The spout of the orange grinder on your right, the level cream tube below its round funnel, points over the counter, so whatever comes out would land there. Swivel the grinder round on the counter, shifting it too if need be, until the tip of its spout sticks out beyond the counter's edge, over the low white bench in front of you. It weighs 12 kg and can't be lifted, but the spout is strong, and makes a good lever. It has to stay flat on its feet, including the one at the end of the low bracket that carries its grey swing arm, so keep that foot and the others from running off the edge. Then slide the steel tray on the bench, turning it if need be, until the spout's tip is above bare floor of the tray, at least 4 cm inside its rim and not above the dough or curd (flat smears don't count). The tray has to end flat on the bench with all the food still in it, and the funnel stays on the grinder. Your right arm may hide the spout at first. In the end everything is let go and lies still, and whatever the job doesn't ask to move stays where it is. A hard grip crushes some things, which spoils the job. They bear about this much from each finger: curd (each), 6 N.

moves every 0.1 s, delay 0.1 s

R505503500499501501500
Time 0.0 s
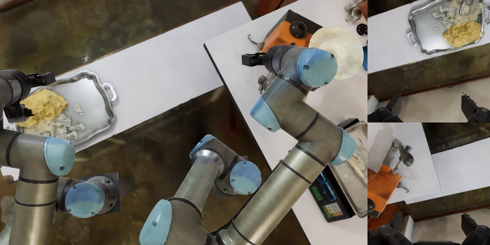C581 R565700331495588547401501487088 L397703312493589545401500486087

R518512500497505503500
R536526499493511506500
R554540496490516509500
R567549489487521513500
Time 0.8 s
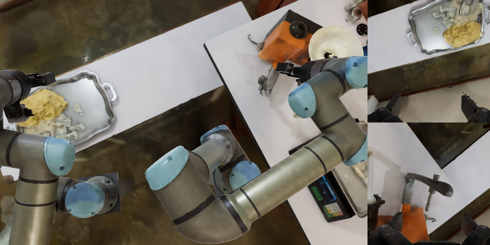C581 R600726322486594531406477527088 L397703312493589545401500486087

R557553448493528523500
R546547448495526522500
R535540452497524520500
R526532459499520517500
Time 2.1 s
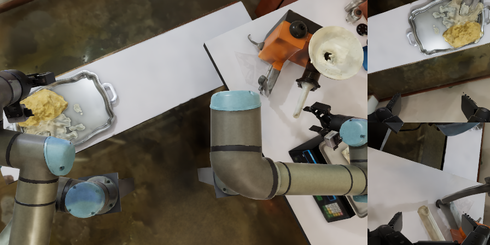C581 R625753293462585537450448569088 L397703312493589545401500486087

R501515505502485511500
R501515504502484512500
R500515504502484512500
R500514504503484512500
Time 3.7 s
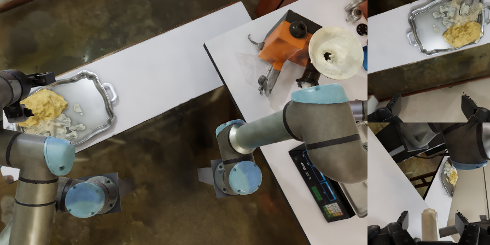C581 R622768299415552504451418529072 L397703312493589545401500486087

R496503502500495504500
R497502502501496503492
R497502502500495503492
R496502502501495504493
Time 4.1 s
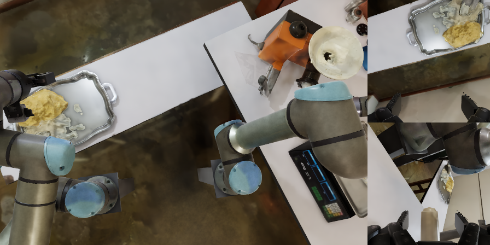C581 R621769299412547498454415525068 L397703312493589545401500486087

R496502501501495504500
R497502501501496503500
R497502501500496503500
R497501502500497502500
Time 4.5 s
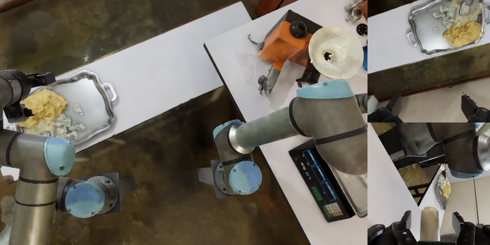C581 R619770300410543493456413521064 L397703312493589545401500486087

R498501501500497502500
R497497501
R496493502
R497493502
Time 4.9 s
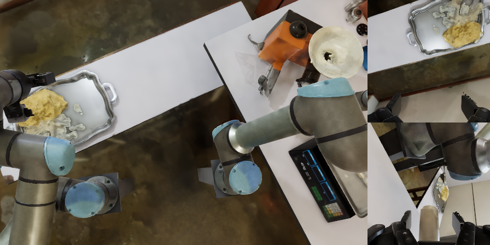C581 R618769300409541491457412520064 L397703312493589545401500486087

R499497501
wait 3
R499498500
R498496501
R493494501500502500500
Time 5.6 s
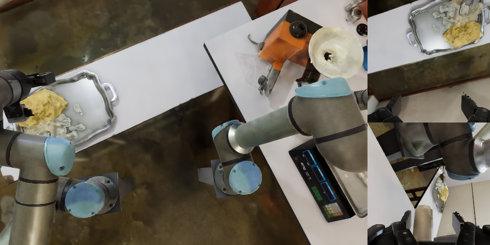C581 R618768301410542491457412520064 L397703312493589545401500486087

R489494502
R484496502500504500500
R481496502499504501500
R480497502499505501500
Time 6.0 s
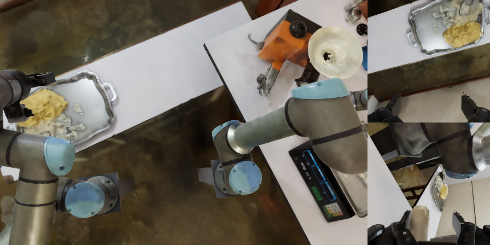C581 R614767301409542493458412521065 L397703312493589545401500486087

R481497503499505501500
R480498503500505501500
R482498503500505501500
R474496504499507501500
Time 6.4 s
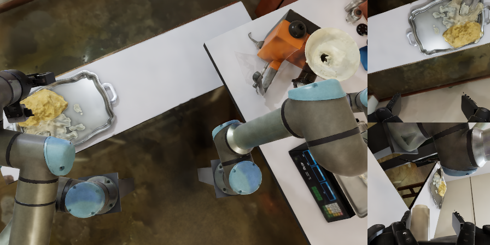C581 R609767302409541497459412524064 L397703312493589545401500486087

R483497504499505501500
R481497504499505501500
R481497505500505501500
R481498505500505501500
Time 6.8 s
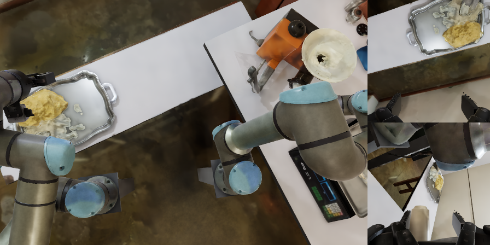C581 R602766303409541503462412528065 L397703312493589545401500486087

R483498504500504501500
R483498505499504501500
R483498506499505501500
R477496508499506501500
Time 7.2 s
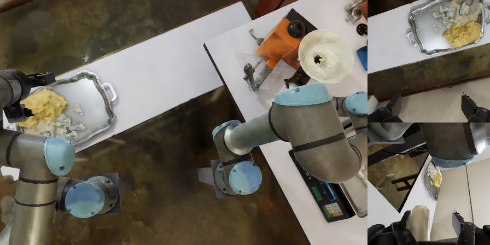C581 R597767304409540506463412529064 L397703312493589545401500486087

R472495510499507501500
R468496511499508501500
R475495510500507501500
R476496510500507501500
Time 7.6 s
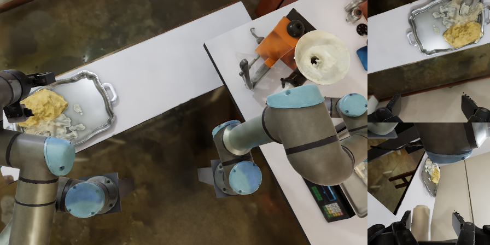C581 R593767305409540510465412532064 L397703312493589545401500486087

R465493515499509501500
R483497510499505501500
R466495516499509501500
R500500500500500500500
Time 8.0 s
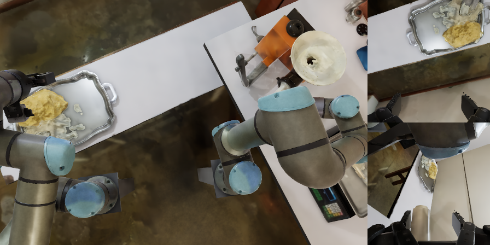C581 R586766308409540515467412534064 L397703312493589545401500486087

R500500500
hold
R502502498
hold
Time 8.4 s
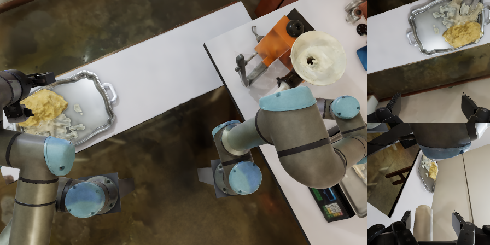C581 R587767307410540515467412534064 L397703312493589545401500486087

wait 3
R498498502
R496497503500501501500
R492495505
R489495506500503501500
R485496508500504500500
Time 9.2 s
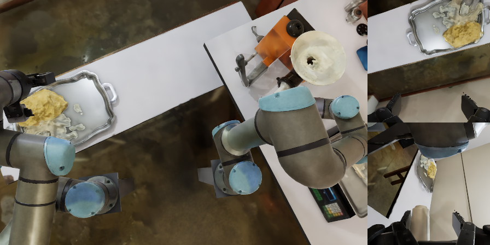C581 R585766308409539516468412535065 L397703312493589545401500486087

R483497509500505501500
R483498509500505501500
R483498510500505501500
R480496513500506501500
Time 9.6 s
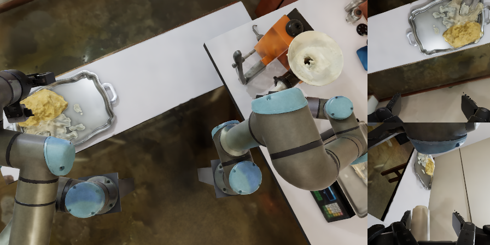C581 R581766310410539520470412536064 L397703312493589545401500486087

R476496514499507501500
R486498509500505500500
R481496514500507500500
R480495516500508500500
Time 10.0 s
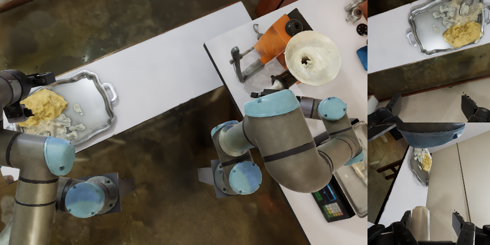C581 R575765313411538525473412538064 L397703312493589545401500486087

R482497515500508500500
R477495518500510500500
R487499510500506500500
R482497515500508500500
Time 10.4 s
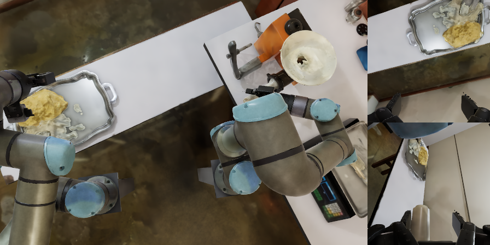C581 R570765317413538532476412540064 L397703312493589545401500486087

R487498513500506500500
R476494522500510500500
R477495522500510500500
R486498514501506500500
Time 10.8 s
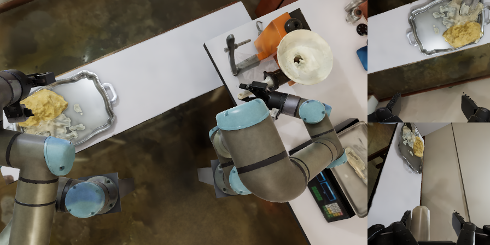C581 R566765321416538537478412542064 L397703312493589545401500486087

R500500500500500500500
R500500500500500500500
R510503492500496500500
R512501491500496500500
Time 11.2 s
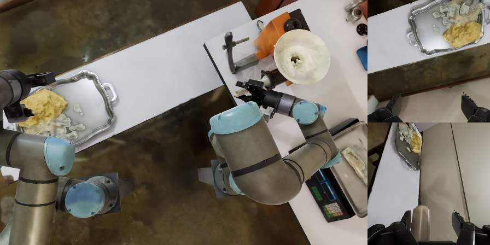C581 R563765323417538540480412542064 L397703312493589545401500486087

hold
hold
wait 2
R497499502500501500500
R494499505500503499500
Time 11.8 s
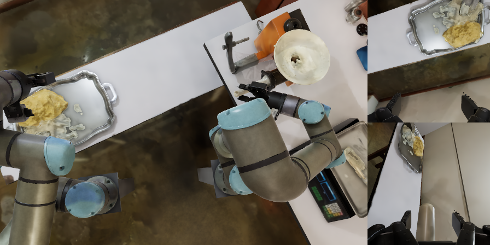C581 R565766322416538539479412542064 L397703312493589545401500486087

R492499507500504499500
R492499507500504499500
R491497507500504500500
R491495509500504500500
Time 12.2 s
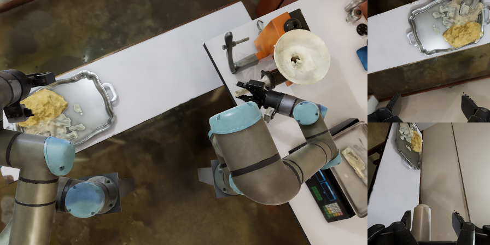C581 R562765324418539542480412543064 L397703312493589545401500486087

R489496512500505501500
R487497513500505501500
R486499514500506501500
R487498515500506500500
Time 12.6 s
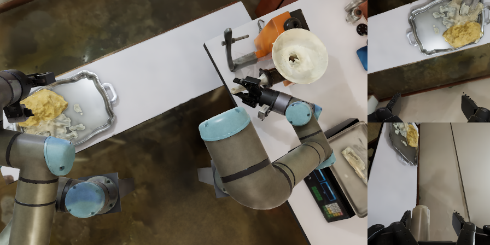C581 R558765328421539547483412544065 L397703312493589545401500486087

R487498515500507500500
R489497514501506500500
R483496520500508500500
R486497520501508500500
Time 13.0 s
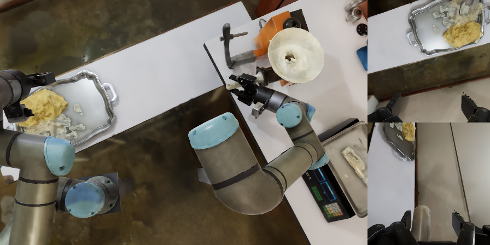C581 R556765330423539550485412546064 L397703312493589545401500486087

R478494527501510500500
R488496522501509500500
R473493531501512501500
R492497515501506500500
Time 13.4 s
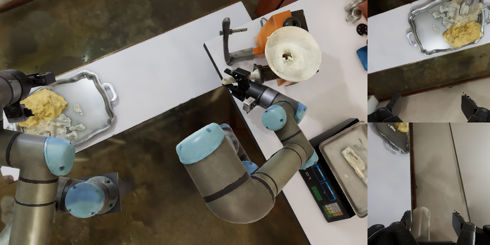C581 R551765336428540557488412547064 L397703312493589545401500486087

R482494523501509501500
R492496518501507500500
R482493525501509501500
R492497517501506501500
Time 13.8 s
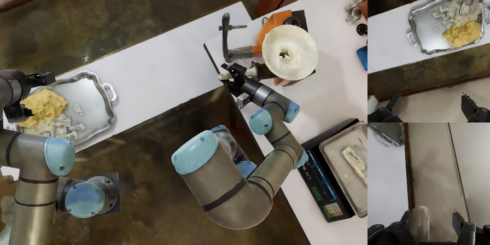C581 R547765343433540563493412548065 L397703312493589545401500486087

R491497517501506500500
R493496516501506500500
R493496516501506500500
R488495524501508500500
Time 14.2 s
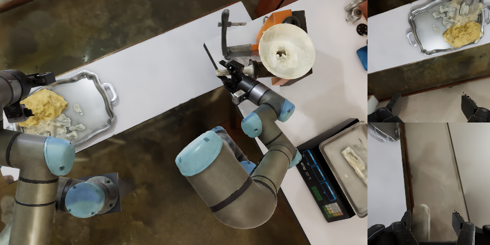C581 R545765347437540567495412548064 L397703312493589545401500486087

R490494521502507501500
R491495519501506501500
R486494527501509501500
R489492524502508500500
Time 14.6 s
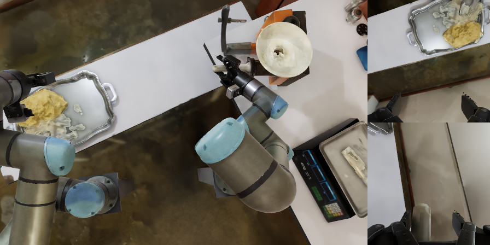C581 R544765350441540570498412548064 L397703312493589545401500486087

R480494537500511502500
R500500500500500500500
R500500500500500500500
R505498488
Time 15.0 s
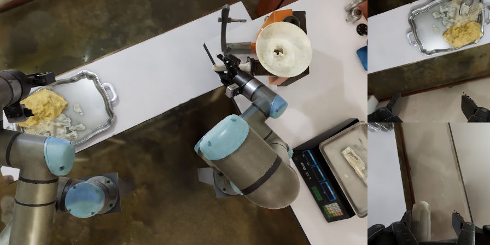C581 R544766352442541570498413550064 L397703312493589545401500486087

R505498491
R501500496
hold
hold
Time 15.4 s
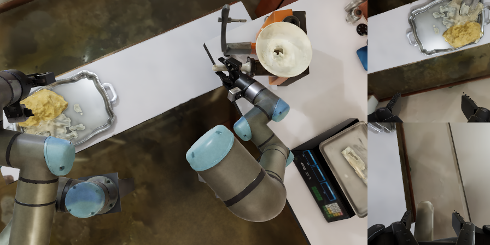C581 R545765349442541570497412548064 L397703312493589545401500486087

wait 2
R498499504501499501500
R496498508501499503500
R494496511501500503500
R495495512500502501500
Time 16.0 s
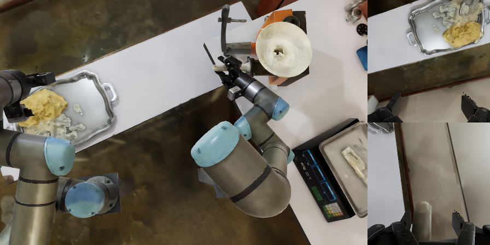C581 R544765351440539570498412547064 L397703312493589545401500486087

R494495515501504500500
R493496517501506500500
R493497518501506500500
R494497518501506500500
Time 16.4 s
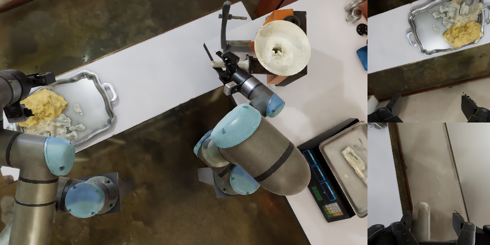C581 R542764356444539573502412548065 L397703312493589545401500486087

R494496517501505500500
R495495518502506499500
R492496524501507500500
R496497514501504500500
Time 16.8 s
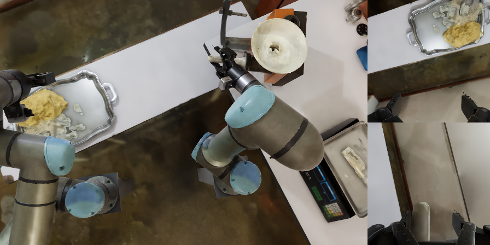C581 R540765361449539577505412548065 L397703312493589545401500486087

R497496513501504499500
R494499510501504500500
R496504493
R495506488
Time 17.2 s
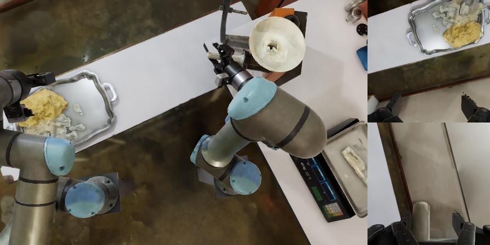C581 R539764363452539579506412547064 L397703312493589545401500486087

R499503488499501500524
R503498488498502499524
R506493488497503499523
R506494488497503498510
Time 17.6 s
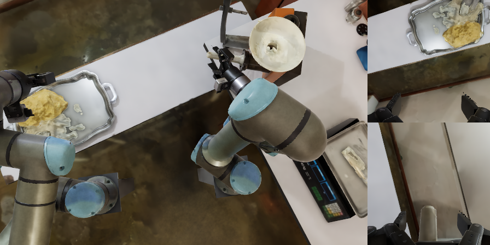C581 R539765359453540579507413548083 L397703312493589545401500486087

R506493488497502499500
R505494488497502499500
R510487482493505497500
R508490486493505497500
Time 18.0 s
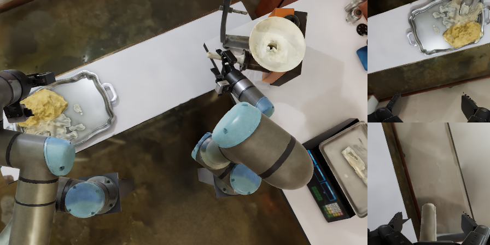C581 R541763354456544578507415552087 L397703312493589545401500486087

R512481479490507495500
R515479478487508496500
R521466472484511492500
R521463475483511492500
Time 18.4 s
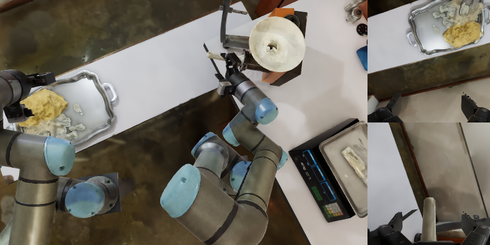C581 R545756347466557575508423563087 L397703312493589545401500486087

R519460476483510492500
R511473485489506495500
R504488494495502497500
R499502501
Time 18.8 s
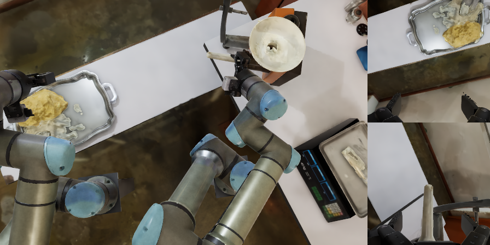C581 R551744339479572566510434575087 L397703312493589545401500486087

R500501502
R500500500
R500500500
hold
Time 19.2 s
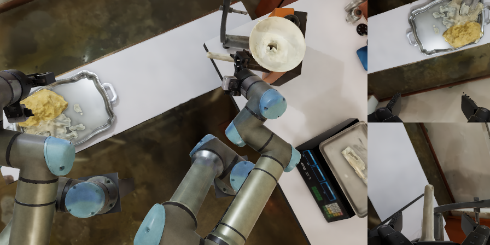C581 R551745340479572566509434575087 L397703312493589545401500486087

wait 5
L498502502500499500500
L493508509499495499500
L484517518497489497500
L473528527496482495500
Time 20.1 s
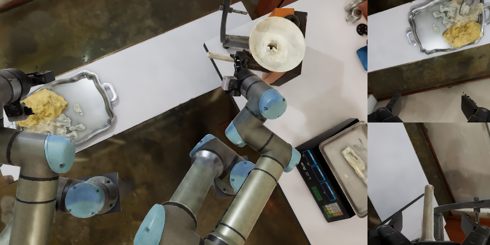C581 R551745340479572566509434575087 L396704314493589544402500483087

L461539532495477494500
L449550535495473493500
L436564533494469492500
L424576527494465491500
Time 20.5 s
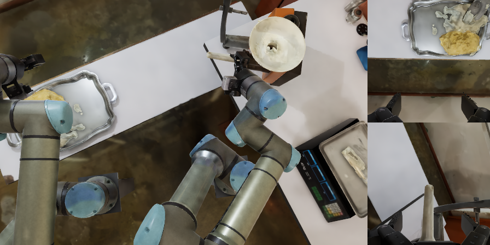C581 R551745340479572566509434575087 L381719325488593536411506455087

L414588517493462491500
L407598503493460490500
L403606487494459490500
L404612470495459490500
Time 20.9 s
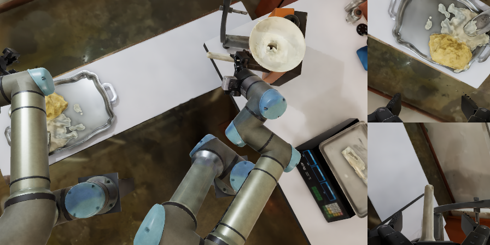C581 R551745340479572566509434575087 L350751331485597521443509418087

L409616454495459490500
L419616441495460490500
L430612431495461490500
L444605426496464491500
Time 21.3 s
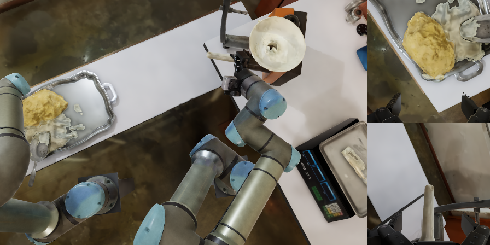C581 R551745340479572566509434575087 L318792315489599508492507401087

L458595425497467492500
L470582431498472494500
L481568439498477495500
L489550454498483496500
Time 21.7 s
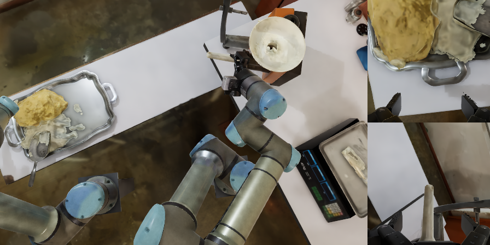C581 R551745340479572566509434575087 L302825289497600501532502405087

L496531471499489497500
L499514487499495499500
L499504497
hold
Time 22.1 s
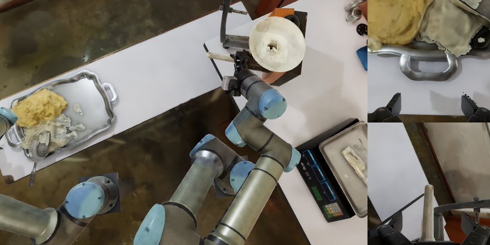C581 R551745340479572566509434575087 L300836280500600500544500410087

hold
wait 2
L501505501
L502511503500501500500
L502516504
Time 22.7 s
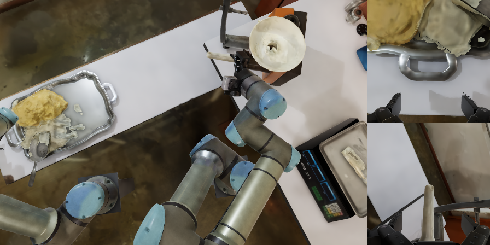C581 R551745340479572566509434575087 L300837280499600499544500410087

L502516504
L501516503
L501515503
L501516502500501500500
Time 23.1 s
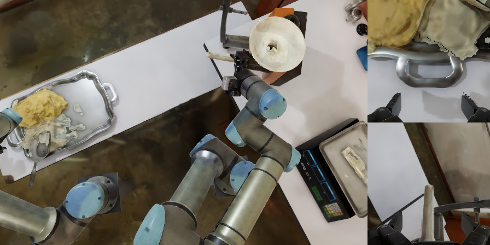C581 R551745340479572566509434575087 L301843281500600499543500410087

L501516502
L501516501
L501516502
L504514503
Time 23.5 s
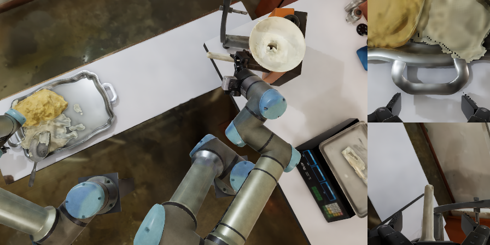C581 R551745340479572566509434575087 L301849281500600499542500409087

L507512505
L508507504
L508504503
L507502502
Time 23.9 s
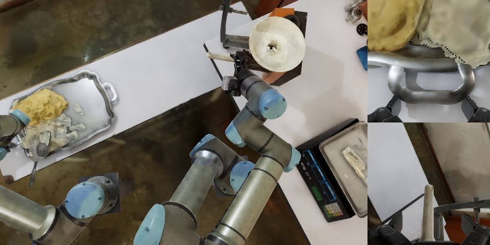C581 R551745340479572566509434575087 L303852283499600499542500409088

L506501502
L506501502
L508501503
L510500505
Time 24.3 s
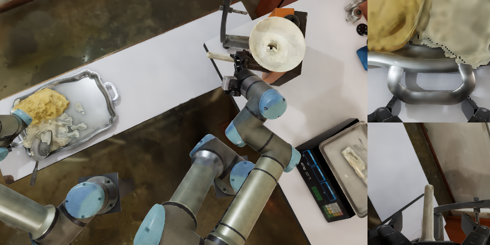C581 R551745340479572566509434575087 L305852283499600499542500409088

L511500507500501499500
L513499508
L514499509
L515498509
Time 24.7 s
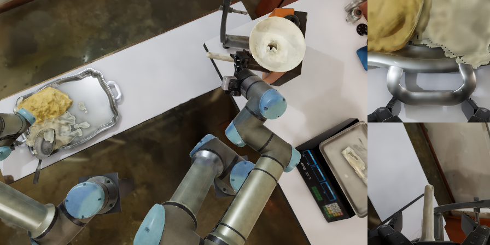C581 R551745340479572566509434575087 L309853285500600499542499409088

L514498510
L515498510501501500500
L514499509
L514499509
